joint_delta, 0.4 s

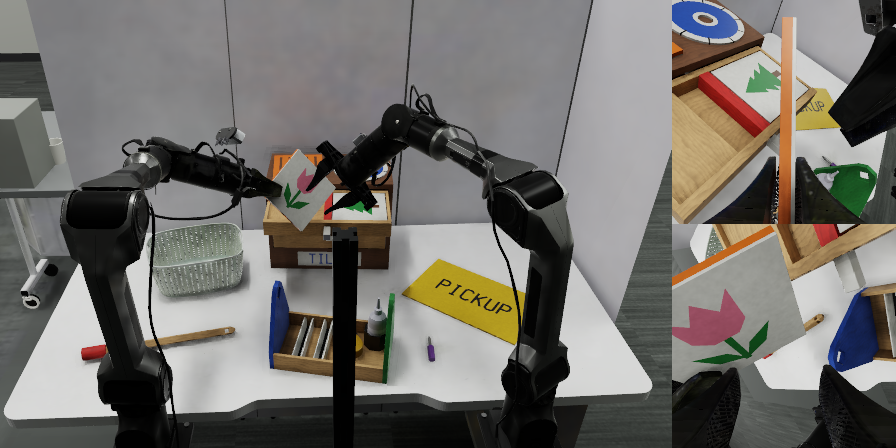R joints 35 99 -95 28 59 57, 321 17 309, 21 64 -74, -43 -62 -66, 48. L joints -3 86 -68 -67 65 74, 341 107 315, 29 -84 -46, -80 -47 37, 8. Camera -657 28 870, 84 -3 -54, -4 -100 0

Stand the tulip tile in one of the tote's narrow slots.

R472424557622497597501 L477410589533415666492
